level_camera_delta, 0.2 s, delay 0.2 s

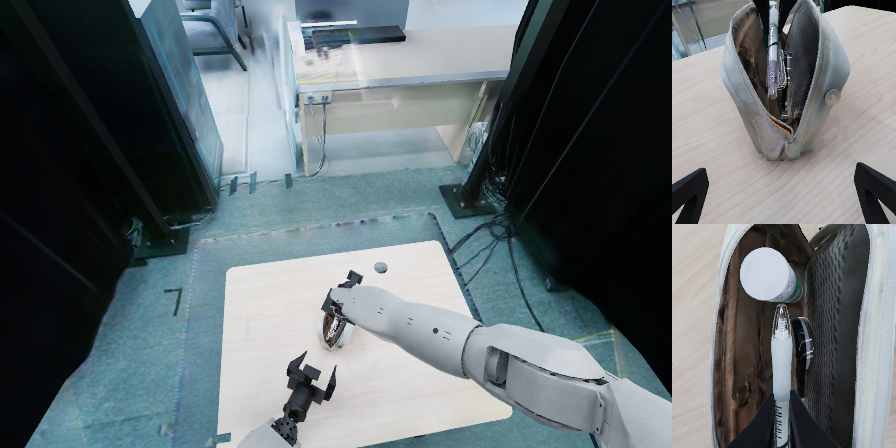R 18 933 416, -5 95 32, 91 18 -38, 9. L -41 977 278, 37 30 88, 91 9 -42, 89. Base. Camera 1036, 0 78 62, 100 -1 0

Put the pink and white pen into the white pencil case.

R498511501499501497494 L500500500500500500501 B500500500
